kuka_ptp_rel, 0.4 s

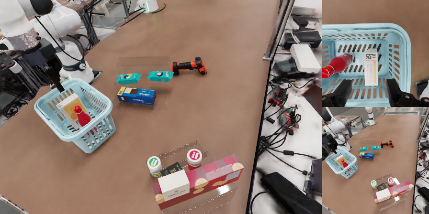R joints -35 -40 -16 -157 -12 119 67, 208 -266 248, 1 -1 -100, -95 31 -1, 57. Camera 885 -598 726, -35 57 -75, 91 41 -12

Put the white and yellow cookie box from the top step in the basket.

PTP_REL {A1 -0.27, A2 0.10, A3 0.22, A4 -0.04, A5 0.16, A6 0.10, A7 -0.15}
GRIP(57.5)
